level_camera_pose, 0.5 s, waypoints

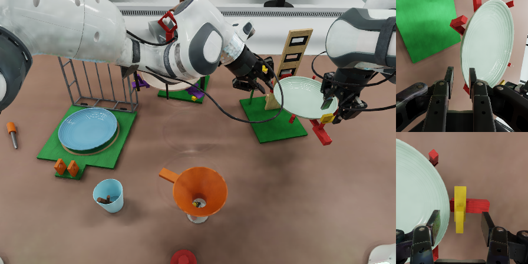R 386 499 500, 4 100 1, 28 0 -96, 50. L 223 497 604, 69 72 7, 72 -70 -1, 20. Camera 728, 2 76 65, 100 -3 0
R596625375504600501528500404050 L556624401569572507572430499020

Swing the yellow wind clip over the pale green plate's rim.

R595628376501600500527500404050 L556624401569572506572431499020
